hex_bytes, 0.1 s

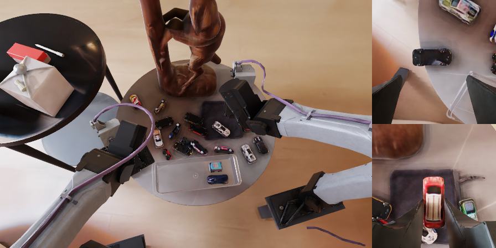R 152 639 382, -5 61 79, 100 1 5, 26. L -170 654 176, -24 87 42, 87 -1 50, 87. Camera 738, 0 90 43, 100 0 0

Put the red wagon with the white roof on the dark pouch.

8058027FB800800800FFF800800800800800800000
